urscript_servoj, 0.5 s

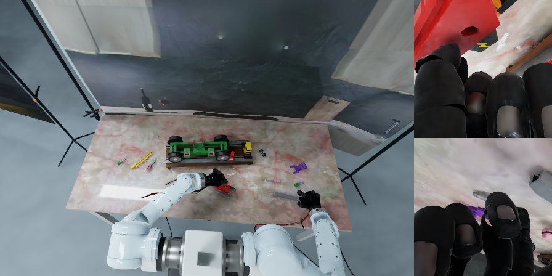R joints -125 -41 104 -79 -66 -13 -24, 328 -515 40, 25 25 -94, -95 24 -19, 30, tips -32 -123 201, -7 -161 190, -7 -127 125, 12 -123 117, 18 -112 91. L joints 71 -71 -43 -80 84 -28 2, 382 -90 52, -21 -49 -84, 68 -69 23, 0, tips 8 140 202, 14 135 183, 4 121 123, 13 120 110, 29 119 94. Camera -91 -23 1274, 54 3 -84, 5 -100 0
servoj([-2.1880, -0.7140, 1.8144, -1.3754, -1.1496, -0.2257, -0.4251]) # right
rq_move(176) # right
set_thumb([-0.032, -0.123, 0.201]) # right
set_index([-0.007, -0.161, 0.190]) # right
set_middle([-0.007, -0.127, 0.125]) # right
set_ring([0.012, -0.123, 0.117]) # right
set_little([0.018, -0.112, 0.091]) # right
servoj([1.2453, -1.2446, -0.7520, -1.4050, 1.4667, -0.4917, 0.0433]) # left
rq_move(255) # left
set_thumb([0.008, 0.140, 0.202]) # left
set_index([0.014, 0.135, 0.183]) # left
set_middle([0.004, 0.121, 0.123]) # left
set_ring([0.013, 0.120, 0.110]) # left
set_little([0.029, 0.119, 0.094]) # left

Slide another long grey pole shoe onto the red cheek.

servoj([-2.2358, -0.7946, 1.8209, -1.4349, -1.2236, -0.0858, -0.5017]) # right
rq_move(167) # right
set_middle([-0.007, -0.127, 0.124]) # right
servoj([1.2491, -1.2426, -0.7444, -1.3945, 1.4710, -0.4944, 0.0382]) # left
set_little([0.028, 0.119, 0.094]) # left
